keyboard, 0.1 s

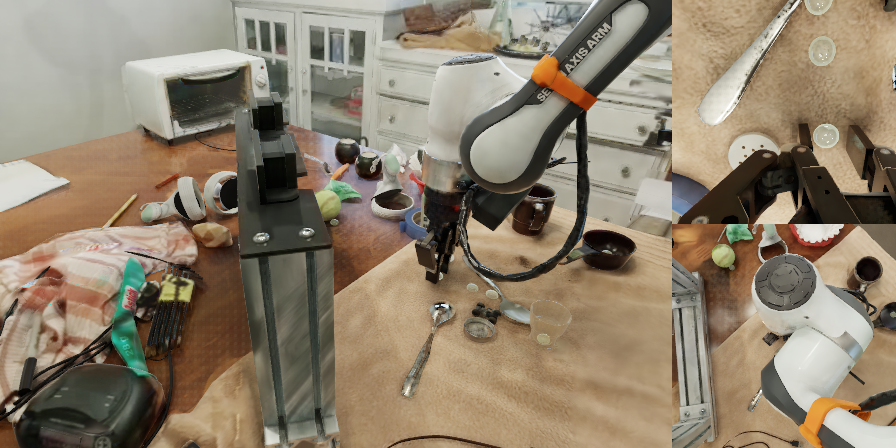R 173 457 608, 0 100 1, -63 1 -77, 33. Camera 474, 0 51 86, 100 0 0

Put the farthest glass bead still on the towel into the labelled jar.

-
